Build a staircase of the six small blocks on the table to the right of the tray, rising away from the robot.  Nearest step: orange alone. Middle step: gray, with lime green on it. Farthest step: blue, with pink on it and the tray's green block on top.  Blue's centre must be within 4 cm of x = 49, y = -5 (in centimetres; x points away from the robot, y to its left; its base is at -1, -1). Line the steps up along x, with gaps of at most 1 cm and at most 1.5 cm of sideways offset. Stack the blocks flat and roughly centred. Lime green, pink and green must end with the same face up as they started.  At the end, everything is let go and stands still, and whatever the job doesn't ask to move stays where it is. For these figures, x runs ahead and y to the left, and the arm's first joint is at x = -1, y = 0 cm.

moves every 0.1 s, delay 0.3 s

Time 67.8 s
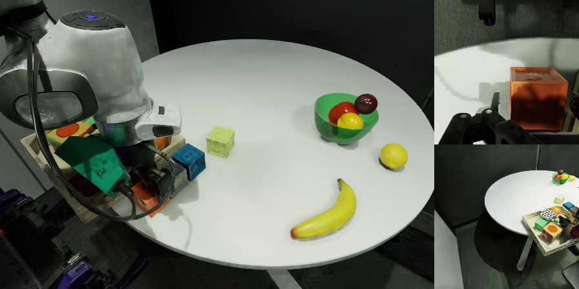C543 R459618336500600500422500563080e415454310

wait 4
R493490496
R488481491
R481459492
R474439494
R457431500
R439431506503502501500
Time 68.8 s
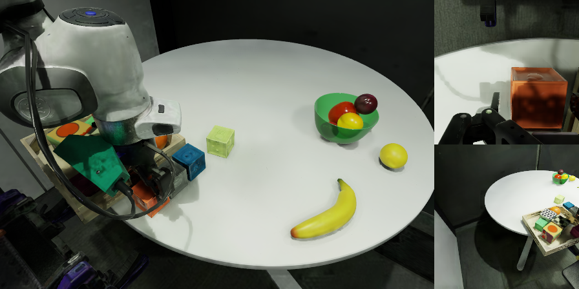C543 R459616335500600499422501563080e412453308

R445452505504502502500
R445470504505502502500
R450484504504502501500
R449492505502502500500
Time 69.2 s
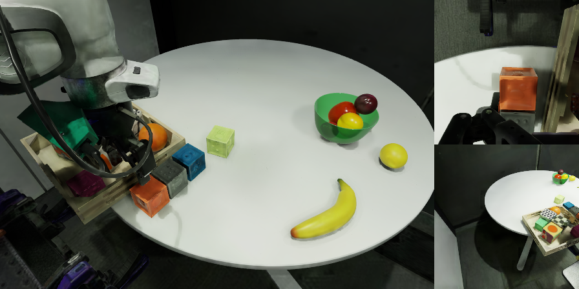C543 R451600336501600496422503562080e401443293

R457496505
R462505510
R469513512
R474518514
